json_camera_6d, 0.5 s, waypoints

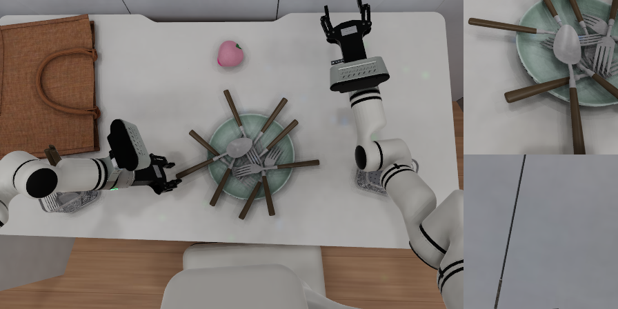R 235 -308 764, -12 -96 24, 95 -19 -27, 62. L -137 44 839, 52 4 85, 41 87 -29, 38. Camera 889, -6 -18 -98
{"right": {"position": [0.235, -0.308, 0.764], "rotation": [-0.301, -0.194, -0.934, 0.946, -0.187, -0.266], "gripper": 0.062}, "left": {"position": [-0.137, 0.044, 0.839], "rotation": [0.751, -0.496, -0.435, 0.407, 0.867, -0.286], "gripper": 0.038}}

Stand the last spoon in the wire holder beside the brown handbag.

{"right": {"position": [0.235, -0.308, 0.764], "rotation": [-0.301, -0.194, -0.934, 0.946, -0.187, -0.266], "gripper": 0.062}, "left": {"position": [-0.116, 0.045, 0.868], "rotation": [0.750, -0.493, -0.440, 0.410, 0.869, -0.275], "gripper": 0.035}}
